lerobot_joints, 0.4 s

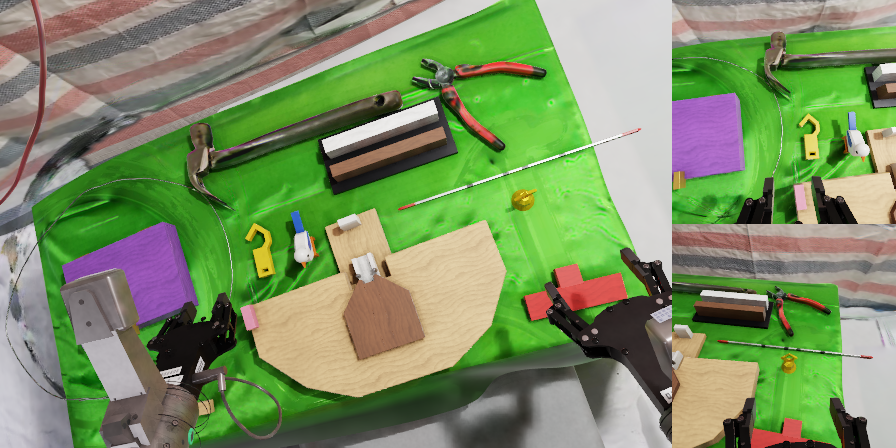R joints -47 11 -2 -103 4 -2 1, 270 -231 132, 82 12 -55, 13 -99 -2, 70. L joints 23 2 13 -106 -5 44 12, 362 163 131, 62 -5 -78, -7 -100 1, 34. Camera 278 -105 713, 21 16 -96, -29 -93 -22
{"right_j1.pos": -46.9, "right_j2.pos": 11.4, "right_j3.pos": -1.6, "right_j4.pos": -102.8, "right_j5.pos": 4.3, "right_j6.pos": -2.3, "right_j7.pos": 0.7, "right_grip.pos": 100, "left_j1.pos": 23.4, "left_j2.pos": 1.8, "left_j3.pos": 13.2, "left_j4.pos": -105.7, "left_j5.pos": -5.2, "left_j6.pos": 43.8, "left_j7.pos": 11.8, "left_grip.pos": 49}

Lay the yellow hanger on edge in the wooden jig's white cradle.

{"right_j1.pos": -46.9, "right_j2.pos": 11.4, "right_j3.pos": -1.6, "right_j4.pos": -102.8, "right_j5.pos": 4.3, "right_j6.pos": -2.3, "right_j7.pos": 0.7, "right_grip.pos": 100, "left_j1.pos": 13.0, "left_j2.pos": -3.0, "left_j3.pos": 16.9, "left_j4.pos": -89.3, "left_j5.pos": -10.9, "left_j6.pos": 46.2, "left_j7.pos": 20.3, "left_grip.pos": 48}
